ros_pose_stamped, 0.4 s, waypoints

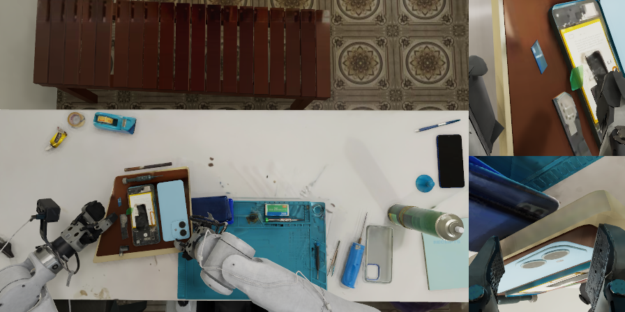R 354 118 80, 3 44 -90, -84 50 22, 58. L 417 340 103, 64 -59 -49, -22 -75 62, 67. Camera 525 -7 862, 6 0 -100, 1 -100 0
right_pose: {position: {x: 0.3543, y: 0.1182, z: 0.0796}, orientation: {x: -0.459, y: 0.858, z: 0.194, w: 0.121}}
right_gripper: {position: 0.0584}
left_pose: {position: {x: 0.4174, y: 0.3403, z: 0.1026}, orientation: {x: 0.863, y: 0.019, z: 0.363, w: 0.351}}
left_gripper: {position: 0.0670}

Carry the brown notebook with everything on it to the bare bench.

right_pose: {position: {x: 0.3192, y: 0.1699, z: 0.0894}, orientation: {x: -0.471, y: 0.848, z: 0.205, w: 0.129}}
right_gripper: {position: 0.0571}
left_pose: {position: {x: 0.3849, y: 0.3798, z: 0.1040}, orientation: {x: 0.861, y: 0.019, z: 0.367, w: 0.353}}
left_gripper: {position: 0.0649}
